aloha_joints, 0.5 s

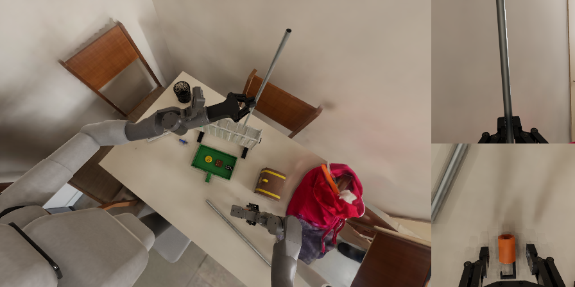R joints 78 70 -104 -87 8 -10 65, 355 -351 28, -10 24 -97, 92 39 0, 44. L joints -60 18 59 -83 -56 -3 7, 614 -107 447, 67 -68 32, -71 -70 0, 9. Camera 353 -161 871, 22 16 -96, 58 -81 0
[-1.051, 0.311, 1.026, -1.446, -0.981, -0.052, 0.118, 0.12, 1.354, 1.214, -1.808, -1.512, 0.136, -0.182, 1.143, 0.61]

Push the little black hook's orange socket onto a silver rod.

[-1.051, 0.311, 1.026, -1.446, -0.981, -0.052, 0.118, 0.00, 1.368, 1.199, -1.860, -1.496, 0.143, -0.191, 1.107, 0.61]
